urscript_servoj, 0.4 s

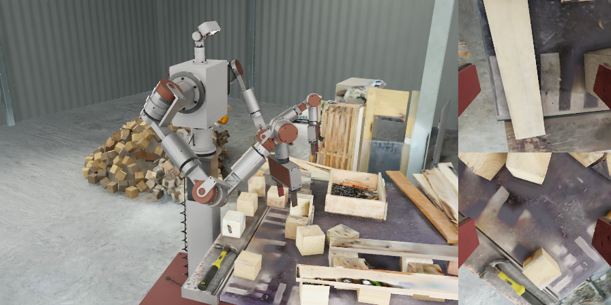R joints 145 -66 -111 -94 50 125 -11, 472 -320 265, 13 12 -98, 68 -73 0, 84. L joints -115 -93 77 -103 1 120 16, 485 512 168, 13 -11 -99, -8 -99 10, 84. Torso joints 205. Base. Head 0 57. Camera 682 -1697 950, -29 89 -34, 95 31 0
servoj([2.5251, -1.1491, -1.9385, -1.6476, 0.8676, 2.1887, -0.1846]) # right
rq_move(0) # right
servoj([-2.0039, -1.6214, 1.3357, -1.7947, 0.0131, 2.1022, 0.2811]) # left
rq_move(0) # left
set_torso([0.205])
set_base([0.000, 0.000, 0.0000])
set_head([0.0003, 0.9999])

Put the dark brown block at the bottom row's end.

servoj([-1.9908, -1.6156, 1.6333, -1.7627, -0.1186, 2.0088, -0.0729]) # left
set_head([-0.0003, 0.9986])
